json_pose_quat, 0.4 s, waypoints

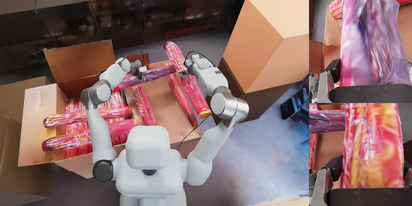R 660 -219 1013, 50 17 -85, 32 -95 0, 77. L 726 60 895, 36 -40 -84, -92 -32 -24, 76. Camera -170 -32 2023, 51 1 -86, 1 -100 -1
{"right": {"position": [0.660, -0.219, 1.013], "rotation": [0.045, -0.949, -0.155, -0.270], "gripper": 0.077}, "left": {"position": [0.726, 0.060, 0.895], "rotation": [0.055, 0.765, -0.580, 0.276], "gripper": 0.076}}

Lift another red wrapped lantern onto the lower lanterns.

{"right": {"position": [0.660, -0.218, 1.014], "rotation": [0.045, -0.949, -0.156, -0.270], "gripper": 0.036}, "left": {"position": [0.739, 0.020, 0.888], "rotation": [0.058, 0.764, -0.578, 0.282], "gripper": 0.035}}
